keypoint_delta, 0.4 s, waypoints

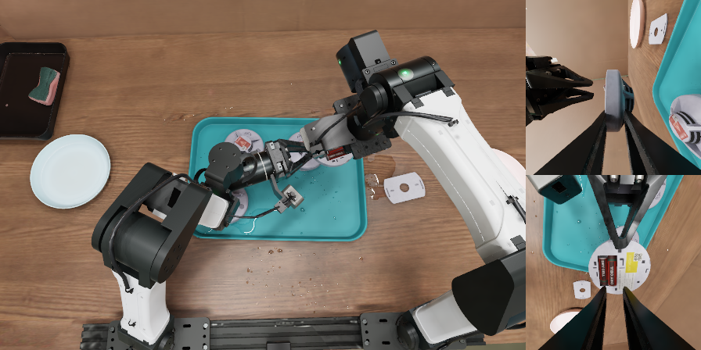R 150 620 287, -6 98 18, -33 -19 92, 23. L 89 670 284, 94 1 33, -5 99 12, 23. Camera 809, -1 94 33, 100 1 0

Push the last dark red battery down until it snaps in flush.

R500517509502498507514507475 L500500500501478498499523503
